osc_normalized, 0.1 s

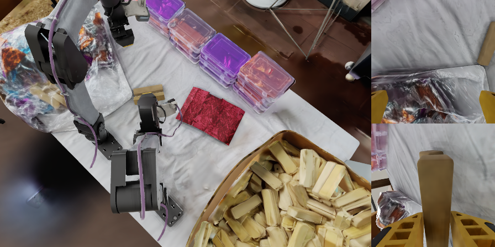R 228 129 48, 45 67 -59, -33 -48 -81, 24. L 318 318 201, 5 -1 -100, -46 -89 -1, 93. Camera 98 -202 893, 19 19 -96, 71 -71 0

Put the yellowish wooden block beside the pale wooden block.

[-0.001, 0.000, -0.047, -0.004, 0.004, -0.001, 0.71, 0.000, 0.000, 0.000, 0.000, 0.000, 0.000, -1.00]
